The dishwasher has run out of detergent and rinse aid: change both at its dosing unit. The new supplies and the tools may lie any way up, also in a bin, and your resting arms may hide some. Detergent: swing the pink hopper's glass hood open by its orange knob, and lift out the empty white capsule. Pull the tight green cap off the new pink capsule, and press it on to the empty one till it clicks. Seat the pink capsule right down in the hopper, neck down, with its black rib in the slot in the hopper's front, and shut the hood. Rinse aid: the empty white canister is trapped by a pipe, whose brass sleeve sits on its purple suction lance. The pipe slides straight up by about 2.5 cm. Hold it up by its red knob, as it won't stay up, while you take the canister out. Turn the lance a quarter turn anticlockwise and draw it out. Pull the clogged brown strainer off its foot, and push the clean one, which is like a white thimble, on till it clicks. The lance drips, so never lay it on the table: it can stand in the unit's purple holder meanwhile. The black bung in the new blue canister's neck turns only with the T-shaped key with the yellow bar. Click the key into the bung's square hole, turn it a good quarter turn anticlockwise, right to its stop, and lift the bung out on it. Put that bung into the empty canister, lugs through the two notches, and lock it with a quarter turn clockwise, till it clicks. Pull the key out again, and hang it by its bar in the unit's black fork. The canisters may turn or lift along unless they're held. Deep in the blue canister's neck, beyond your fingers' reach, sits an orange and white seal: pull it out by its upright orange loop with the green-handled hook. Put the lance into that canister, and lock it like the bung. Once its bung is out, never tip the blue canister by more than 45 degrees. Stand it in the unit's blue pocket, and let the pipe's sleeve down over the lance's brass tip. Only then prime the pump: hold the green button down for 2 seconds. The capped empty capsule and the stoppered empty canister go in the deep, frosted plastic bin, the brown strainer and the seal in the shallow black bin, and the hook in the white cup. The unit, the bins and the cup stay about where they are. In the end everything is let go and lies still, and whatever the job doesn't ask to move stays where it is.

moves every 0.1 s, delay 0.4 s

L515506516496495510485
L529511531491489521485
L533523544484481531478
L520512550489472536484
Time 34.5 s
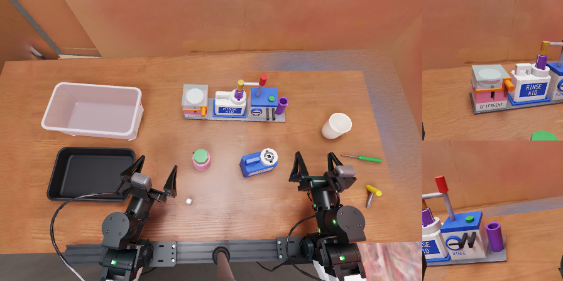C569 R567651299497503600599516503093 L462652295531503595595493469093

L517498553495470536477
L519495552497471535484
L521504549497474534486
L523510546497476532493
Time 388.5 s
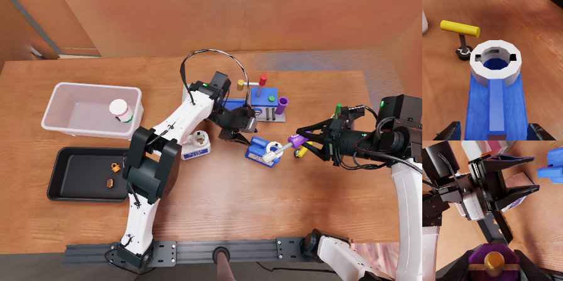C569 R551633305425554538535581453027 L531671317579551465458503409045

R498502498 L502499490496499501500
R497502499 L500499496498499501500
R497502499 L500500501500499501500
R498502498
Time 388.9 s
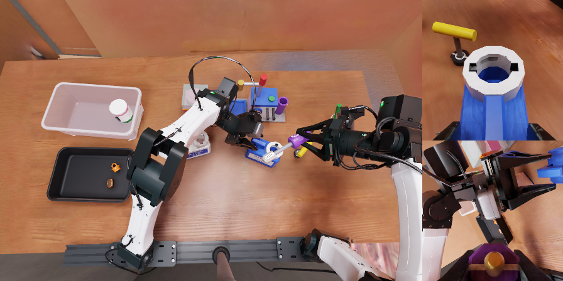C569 R551633305425554538535581453027 L536674315579550464458501409045

R498502498
R497502499
R497502499 L501498500
R498502498 L501498499
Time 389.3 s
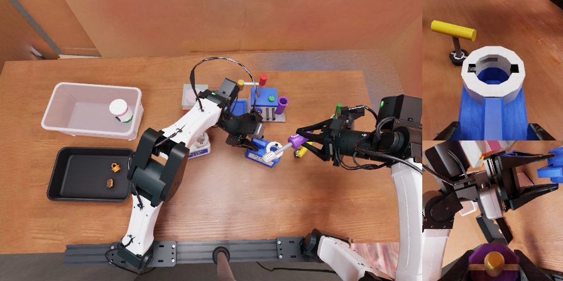C569 R551633305425554538535581453027 L536674314579551464459500409045

R498502498 L501498499
R497502499 L500498499
R497502499 L500498499
R498502498 L500498499
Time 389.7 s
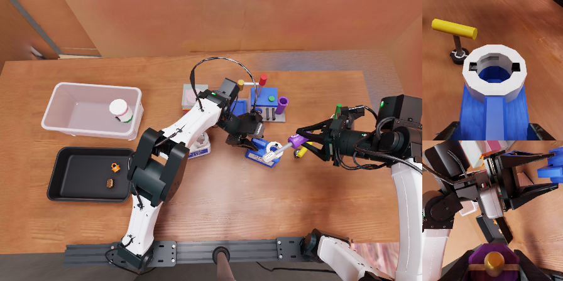C569 R551633305425554538535581453027 L536675315578551465459500409045

R498502498 L500498499
R497502499 L500498499
R497502499 L500498499
R498502498 L500498499
R498502498 L500498499
R498502499 L500498499
R497502499 L500498499
R498502498 L500498499
R498502498
R497502499
R497502499
R498502498
R498502498
R498502499
R497502499
R498502499
R496503500509492497490 L500499499500500500460
R495504502520485492490 L501500499500500500460
R494505504528479488490 L500500499500500500479
R493505504532477486490 L500501499500500500486
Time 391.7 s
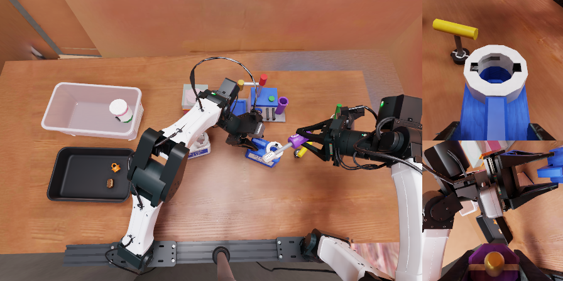C569 R551633305425554538535581453027 L536675315579551465459500409045

R492506504534475485490 L500501499500500500486
R491506503535474485490 L500501499500500500486
R491506503536473485490
R491505504536473484490
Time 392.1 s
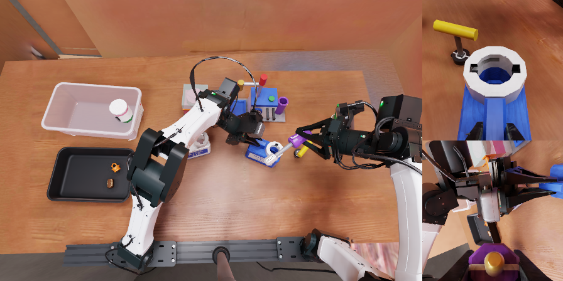C569 R551633306425553539546584473027 L536674315579551465459500409014

R491506504536473484490
R491507504536473484490
R491508504535473484490
R491508504535473484490
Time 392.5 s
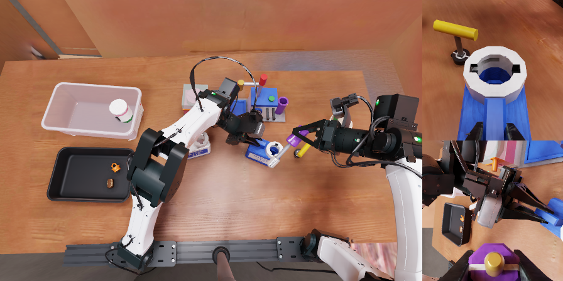C569 R550634308424552540562577516027 L536674315579551465460500409014

R491508505536473485490
R491508504536473485490
R491510503533475485490
R491511503532476486490
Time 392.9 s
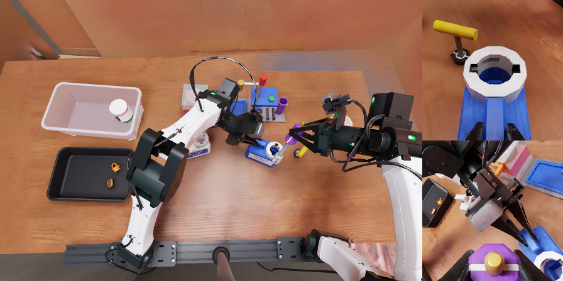C569 R548635309424551539564552556027 L536674315579551465460500409014

R493519502522482490490
R494527501513488494490 L500501500
R495522499505493498490
R495514498501495500490
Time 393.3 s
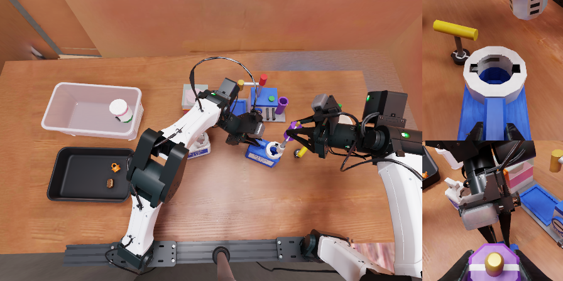C569 R547636311423550539552517583027 L536674315579551465460500409014

R495506499501497500490
R495505499
R495505499
R495504498
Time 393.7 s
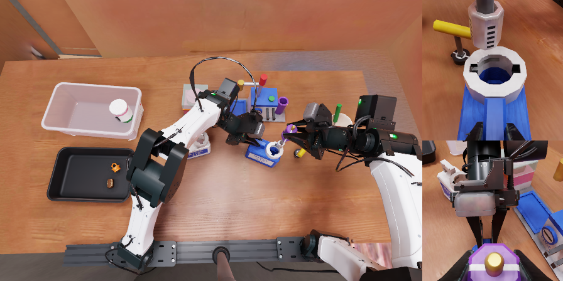C569 R546642312422550538544500590027 L536674315579551465460500409014

R495504498
R495504498
R495504498
R495503498
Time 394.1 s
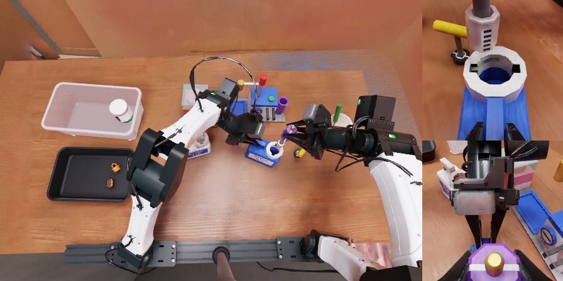C569 R546642312422550538543498590027 L536674315579551465460500409014

R496503498
R497502499
R497502499
R497502499
R497502499
R497502499
R497502499
R498502499
R498502500
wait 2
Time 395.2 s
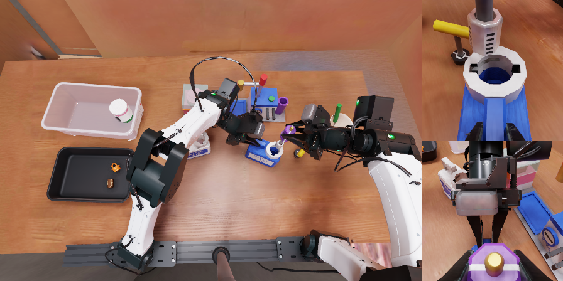C569 R546643312422550537542498591027 L536674315579551465460500409014

hold
hold
R499505499497499500490
R499509499496499499490
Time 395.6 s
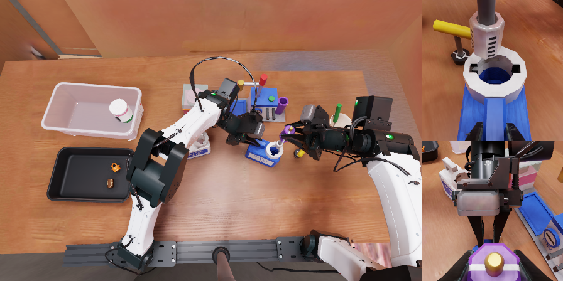C569 R545643312422550537542498591027 L536674315579551465460500409014

R498511499496498498490
R498510498496498498490
R499508498497499498490
R501505499
R501501499500500499490
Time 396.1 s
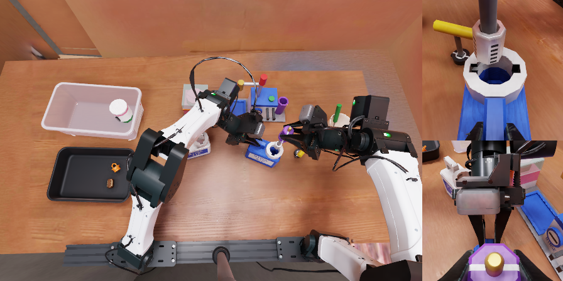C569 R545644312421551535541500591027 L536674315579551465460500409014

R501499499501500499490
hold
hold
hold
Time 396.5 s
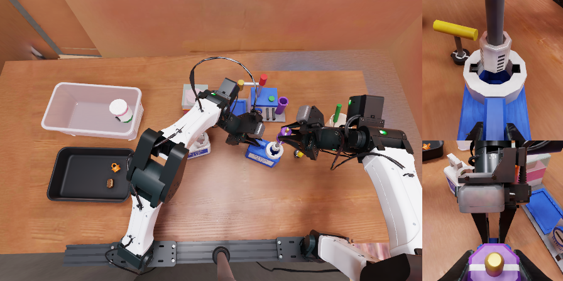C569 R544646311421551533539502592027 L536674315579551465460500409014

hold
R502502498501501500490
R504504498501502501490
R505504498502503502490
R506501499503504503490
R505501499502503503490
R502501499500502503490
R500502500
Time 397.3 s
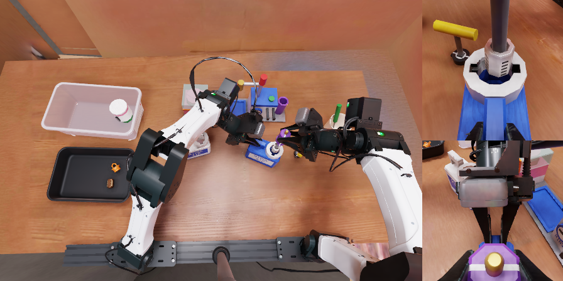C569 R544648311421551532539503592027 L536674315579551465460500409014

R500503501
R499505500499501502490
R499503500
R499504500
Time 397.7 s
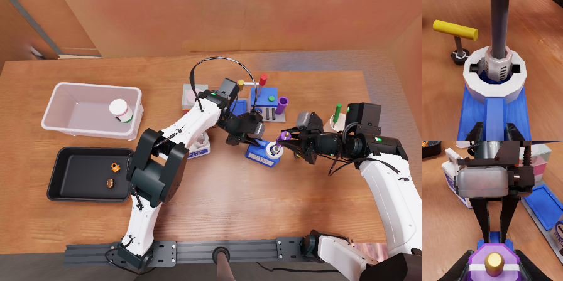C569 R545650310420550534540502592027 L536674315579551465460500409014

R500505501
R500507501
R500507501
R500506501
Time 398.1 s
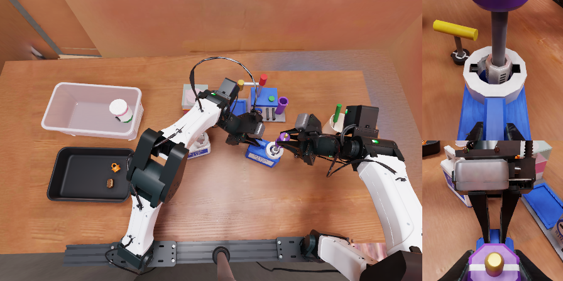C569 R545652310420549535541502591027 L536674315579551465460500409014

R500507501
R500509501
R500510501
R500510501
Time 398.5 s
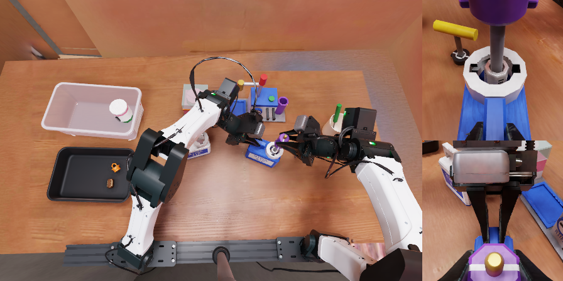C569 R545654310420549535541501591027 L536674315579551465460500409014

R500508501
R500508501
R500508501
R500509501
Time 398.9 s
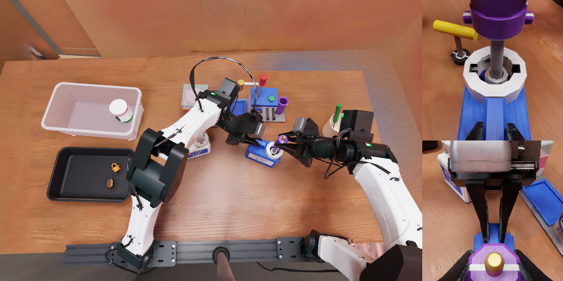C569 R545657310420549535541500591027 L536674315579551465460500409014

R500510501
R500508501
R500508501
R500509501
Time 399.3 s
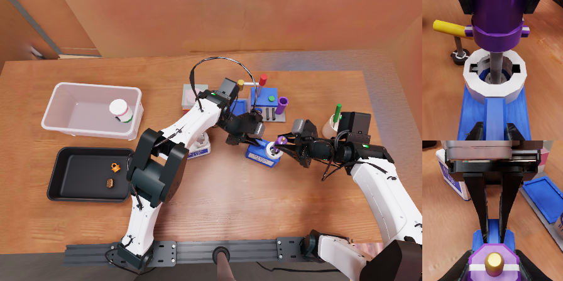C569 R545659310420549535541500591027 L536674315579551465460500409014

R500510501
R500510500
R500508500
R500505500
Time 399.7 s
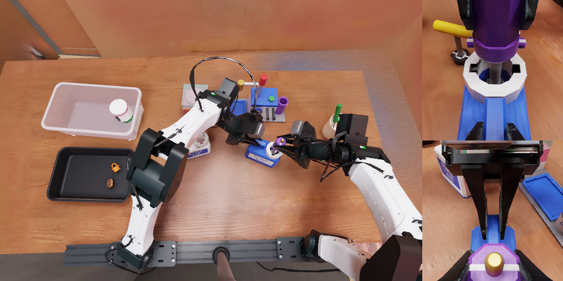C569 R545662311420549536541500591027 L536674315579551465460500409014

R500503501
R500502501498500501490
R501502502499500501490
R501501502
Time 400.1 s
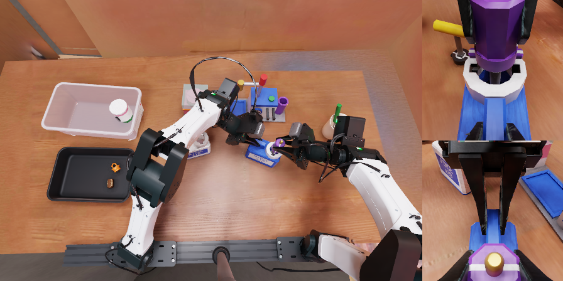C569 R545664310420549536541500591027 L536674315579551465460500409014

hold
hold
hold
hold
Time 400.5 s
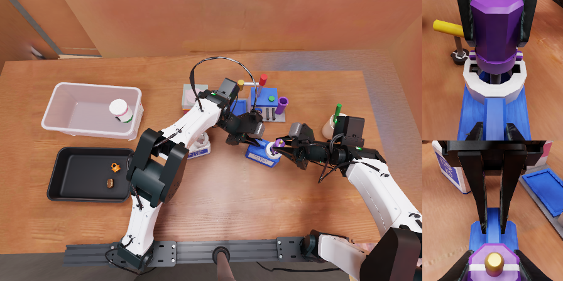C569 R545665311420549535541501591027 L536674315579551465460500409014

hold
R500498501
R500498501
R500498501
R499498501
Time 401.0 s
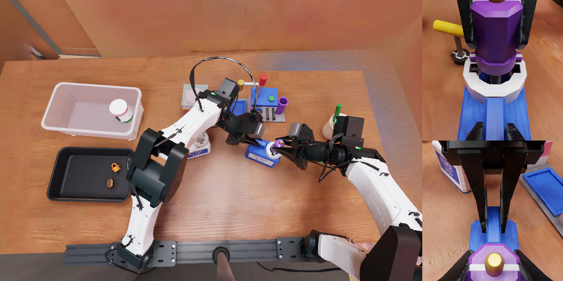C569 R545665311420549535541501591027 L536674315579551465460500409014

R500498501
R500498501
R500498501
R500498501
R500498501
R500498501
R500498501
R500498501
R500498501
R500498501
R500498501
R500498501
R500498501
R500498501
R500498501
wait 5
R500503501
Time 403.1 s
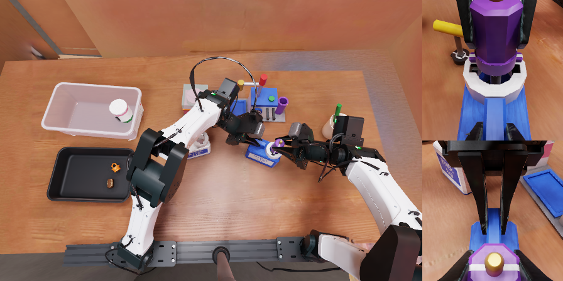C569 R545665311420548535540501592027 L536674315579551465460500409014

R500507502500499499490
R500511501500498499490
R500513501500497499490
R500513501500497499490
R500513501500497499490
R503520497497499495490
R507529493492501491490
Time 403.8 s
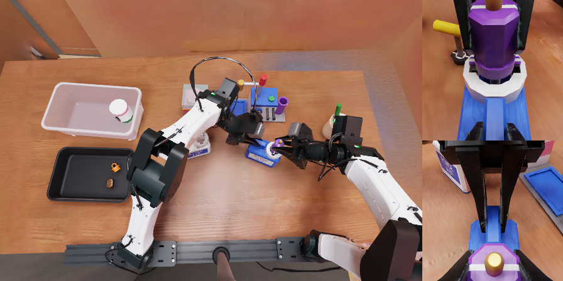C569 R545667311419549533540503592027 L536674315579551465460500409014

R507529493492502491490
R507525495494502491490
R506521494495502493490
R505521494494502494490
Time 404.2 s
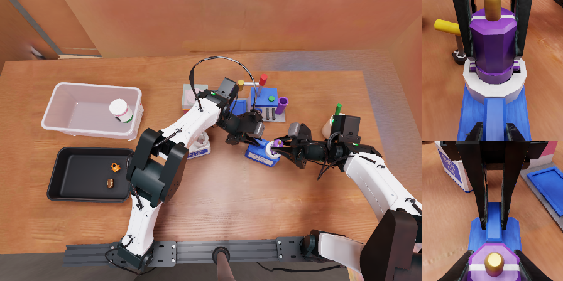C569 R545668311418548532538504592027 L536674315579551466460500408014

R503513497497501497490
R500505499500500499490
R500505499
R500506499
R501506499
R501506499
R500506499
R500505499
R500506499
R501506499
R501506499
R500505499
R500505499
R500506499
R501506499
R501506499
R500505499
R500506499
R500505499
R501505499
R501506499
R500506499
R500505499
R500506499
R501505499
R501506499
R500506499
R502513497497501496490
R505520495494502494490
R506517496495506494490
R506514497495510495490
R507513499496506495490
R509510502496501495490
R507509502497496495490
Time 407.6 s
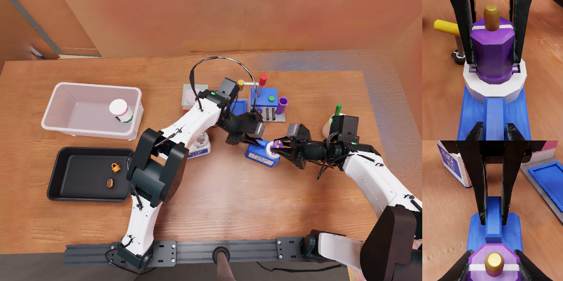C569 R545670311419549531538504592027 L536674315579551465460500408014

R507509503499493495490
R506511500499499495490
R504514497499505495490
R501508496500504498490
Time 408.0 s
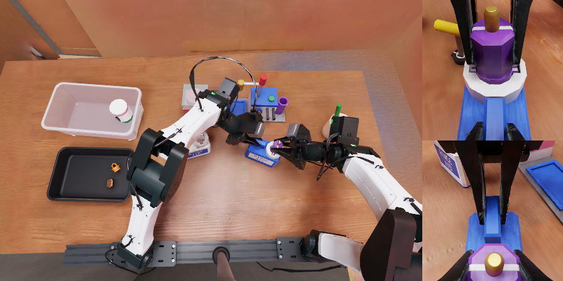C569 R545670311419550531538505592027 L536674315579551465460500408014

R499502498501502501490
R499502498
R499502498
R500502498
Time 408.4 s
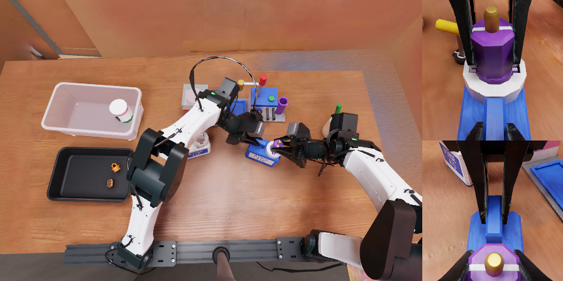C569 R545670311418550529536505593027 L536674315579551466461499408014

R500502498
R500502498
R500502498
R500502498
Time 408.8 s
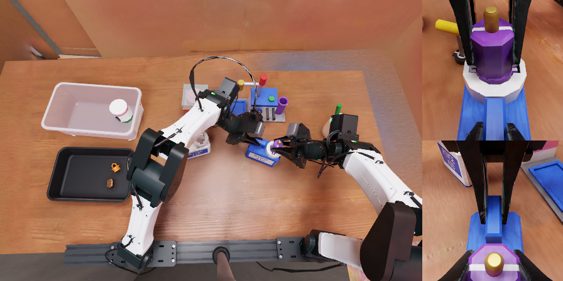C569 R545670312418549530537504593026 L536674315579551466460500408014

R500502498
R503505499498514499490
R506509499496527497490
R508509498492537497490
R511511499489543499490
R513511503487548502490 L500502500496497503490
R516511504487552504490 L500502500493495504490
R518508507489555506490 L501502501491494505490
R520506508491557508490 L501502502491493506490
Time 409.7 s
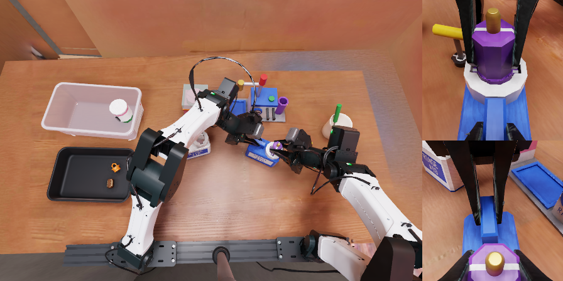C569 R544670310426548548553498585027 L536674315579550465456506410014

R520499511495558511490 L501502502491493506490
R520491513499557512490 L501502503492493505490
R519490509502555511490 L501501503494495504490
R518489507504553509490 L502501502496496503490
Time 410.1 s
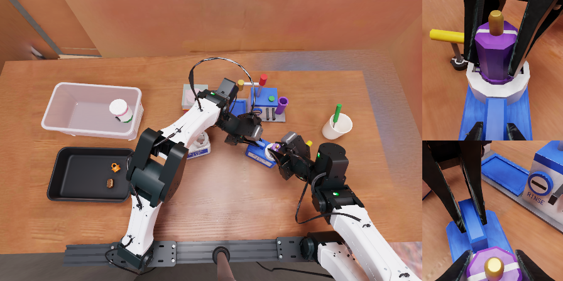C569 R544670311450550571580497559029 L535674314579550464454509411015

R517488506505552509490 L502501503496496503490
R516488504507551509490 L502501502497497503490
R514488502509551508490 L502501502497497502490
R513488502511550508490 L502500502497497502490
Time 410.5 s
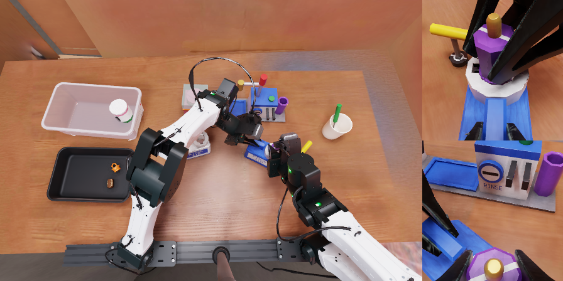C569 R545670312482552584598501520028 L535674314579550464457504410014

R511487502513537508490 L502501502497497502490
R508487503515523508490 L502501503497497503490
R508491503512505505490 L501500503497497503490
R509493503509492502490 L501500503497497502490
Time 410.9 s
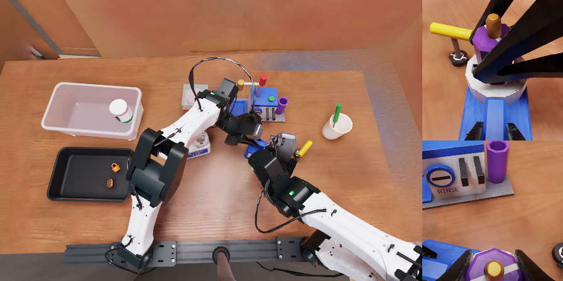C569 R547671312527556579595498469028 L535674314579550464457503410014

R508494501507491501490 L502500503497497502490
R507495500503496501490 L502501503498497503490
R505497500502500500490 L501502503498497503490
R504499499 L501502503498497503490
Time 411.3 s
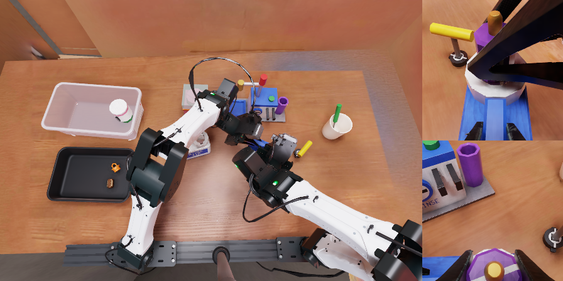C569 R548671312537553576589504454028 L535674314579550464457503410014

R504499499503501499490 L501502503498497503490
R504499499503501499490 L501502503498497503490
R504499499503501499490 L501501503498497503490
R505499499503502499490 L501501503498497503490
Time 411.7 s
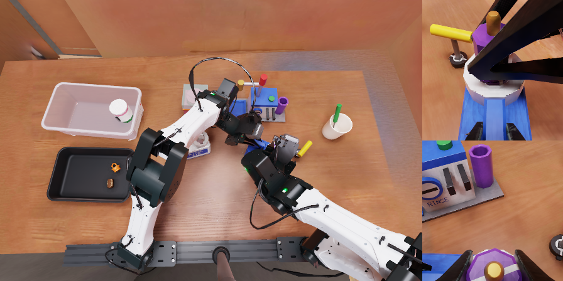C569 R548670312531553579592505461028 L535674314579550464458502409014

R505499499503502500490 L501501503498497503490
R505499498 L501501503498497503490
R504499498 L501501503498498503490
R504499498 L501502503498498503490
R505499499 L501501503499498502490
R505499499 L501501503499498503490
R505499498 L501501503498497503490
R504499498 L501501503498498503490
R504499498 L501502503498498503490
R505499499 L501501503499498502490
R505499499 L501501503499498502490
R505499499 L501501503498498503490
R504499498 L501501503498498503490
R504499498 L501501503499498503490
R505499498 L501501503499497502490
R505499499 L501501503498498503490
R505499499 L501502502498498503490
R504499499 L501501503499498503490
R504499498 L501501503499498503490
R504499498 L501501503498497503490
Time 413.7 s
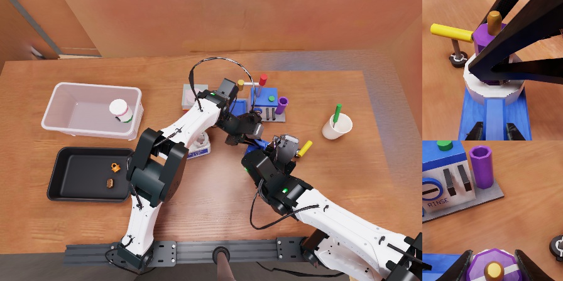C569 R548670312531552580592505461028 L536674314579550464458502409014

R504499499 L501501503498497503490
R505499499502502500514 L500501503498498503490
R505499499502502500509 L500501503499498503490
R504499498502502500507 L501501503499498503490
R507499498502502498500 L500501503498497503490
R507498498502502498500 L500501504498497503490
R507498498502502497500 L500501503498497503490
R505496500502492498500 L500501503499497503490
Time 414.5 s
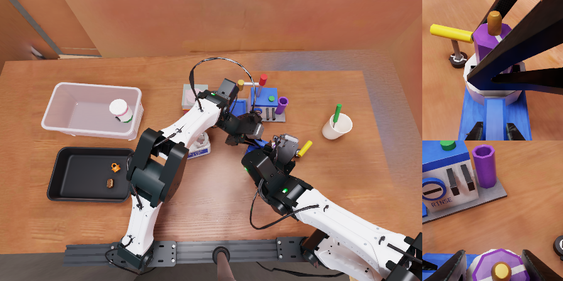C569 R547670312529552580592507462038 L536674314579550464458502409014

R503494502503482499500 L500501503499497503490
R502495500502473497500 L500501503498498503490
R501500498500468492500 L499501503498498503490
R500508495497476489500 L499501503499498503490
R499512494496484489500 L499501504499498502490
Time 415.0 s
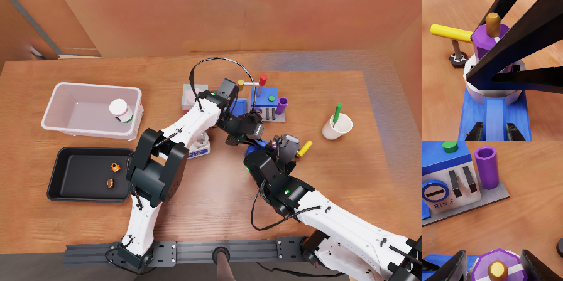C569 R548670313525551582593511465037 L536674314579550464458502409014

R499514494495491490463 L499501504499498502490
R503515494496496492463 L499501503499498503490
R501514494496497493472 L499501503498498503490
R502514494496497494472 L499501503499498503490
